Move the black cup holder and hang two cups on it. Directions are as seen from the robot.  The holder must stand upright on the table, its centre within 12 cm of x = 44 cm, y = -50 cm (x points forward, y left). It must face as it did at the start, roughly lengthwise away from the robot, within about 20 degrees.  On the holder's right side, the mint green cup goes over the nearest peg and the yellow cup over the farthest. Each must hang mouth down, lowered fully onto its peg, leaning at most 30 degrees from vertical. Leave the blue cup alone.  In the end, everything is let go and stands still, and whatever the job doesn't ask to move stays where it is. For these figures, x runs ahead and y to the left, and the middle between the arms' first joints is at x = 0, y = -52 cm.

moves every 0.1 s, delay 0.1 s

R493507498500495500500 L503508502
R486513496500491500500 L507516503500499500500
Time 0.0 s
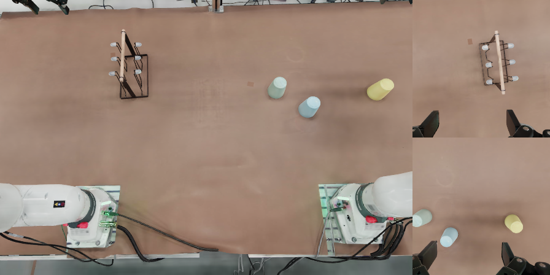C574 R642662404498600493600502502084e641598289 L382650391501600504600499496085e379594269

R476522494501484500500 L512527506500498500500
R469528492502480500500 L517535508500497500500
R466530489502477500500 L521540509499497500500
R466530486502476500500 L522541509499496500500
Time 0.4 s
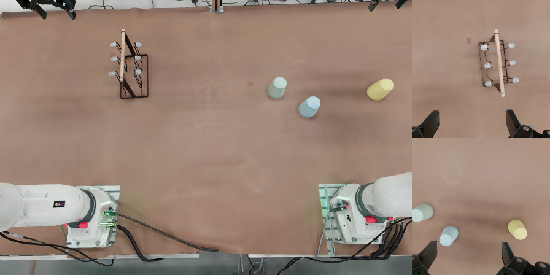C574 R632672404498600493598504521084e639598288 L386661392501600502600499498085e379594271

R468528483502476500500 L522541510500496500500
R469526482503476500500 L521540510500496501500
R470525482503476500500 L520539509500496501467
R470525482503475500500 L519538508500496501467
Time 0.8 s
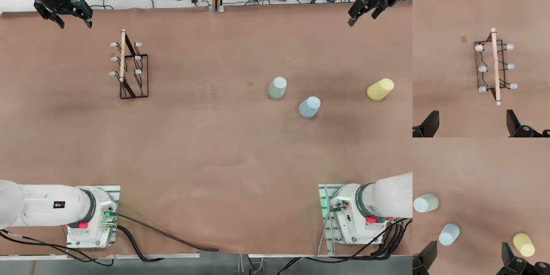C574 R622681401498600493591505541084e638597287 L392672395501600501600499501085e380595275

R470526483503475499500 L519538509500497501467
R470526484503475499500 L518539509500497501482
R470527484503476499500 L518539510500497501500
R471526485503475499500 L518539510501496501500
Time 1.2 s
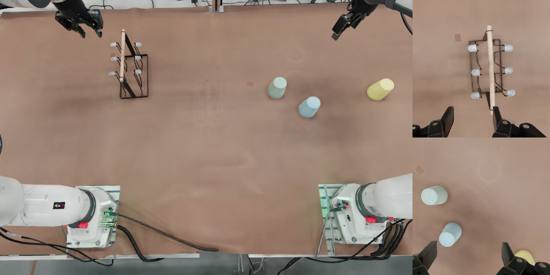C574 R611690397498600493578505562084e636597286 L397684397502600500600498504052e381597279

R472526485503475499500 L517539510501496502500
R472527486504475499500 L517540509500496502500
R472527488504475499500 L514540508500497502500
R472528489503475498500 L512541508501498502500
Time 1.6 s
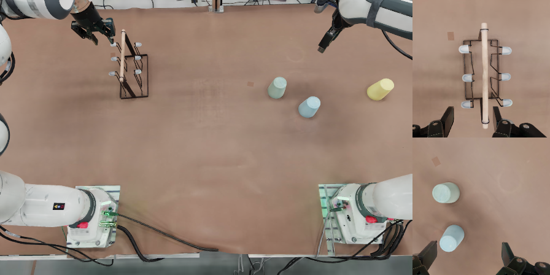C574 R600701393498600495559505581084e634597286 L403698399502600499600498507052e382599285

R472529490503475498500 L507536507501498502500
R471530492503475498500 L504531505
R470532493503475499500 L502518503
R470533494503475499500 L501508502502500502500
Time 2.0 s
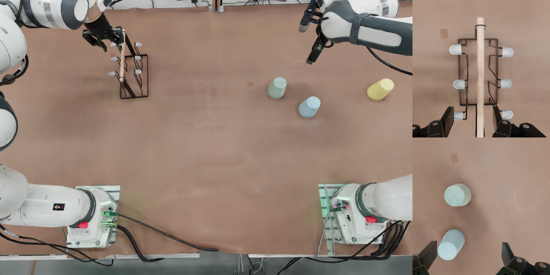C574 R590710389499600497538503593084e632598287 L404708400502600498600498509052e383601289

R470533494502475499500 L500500502502500503500
R470533494502475499500 L500497501502500503500
R470534495502475499500 L500497501502500502500
R473534496503476499500 L501497501
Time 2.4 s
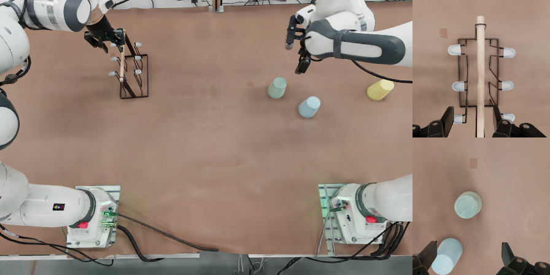C574 R581718386499600497517503598084e630600291 L404709401502600498600498508052e383601290

R481526499503482499500 L500497501
R487524500502484499500 L500497501
R491521501502486499500 L500497501
R492519501502487499500 L500497501
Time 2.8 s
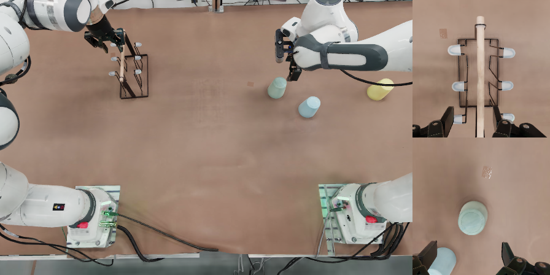C574 R575727385500600498501502600084e627602295 L404708401502600498600498508052e383601290

R493518501502489499500 L500497501
R494513501502491499500 L500497500
R496511501502494499500 L501497499
R498509502502496500500 L500498498
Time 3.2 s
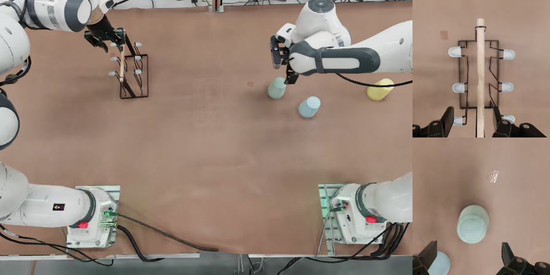C574 R573731384500600498494502600084e627603298 L404708401501600500600499508052e383601290

R499509502502497500500 L500498498
R499510502502497499500 L499498498
R500511501502497499500 L499498498
R499510501501497499500 L499498498
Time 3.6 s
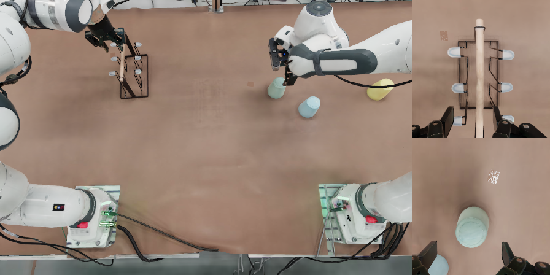C574 R573734384500600499493501600084e626604299 L404708401501600500600499508052e383601290

R499507502 L499498498
R500504502 L499498498
R500501503 L499499498
R500500504502498499500 L499499498
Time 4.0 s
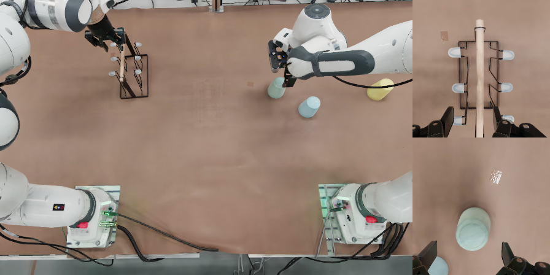C574 R573736384500600498493502600084e626605300 L404708401501600500600499509052e383601290

R500500504502498499500
R500500504502498499500
R500500504502498499500
R500500503
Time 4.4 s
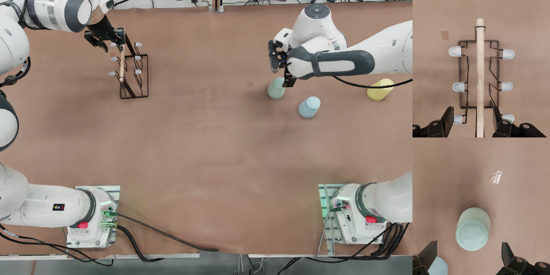C574 R573736384500600498492502600084e626605300 L404708401500600500600500509052e383601289

R499500502
hold
hold
hold
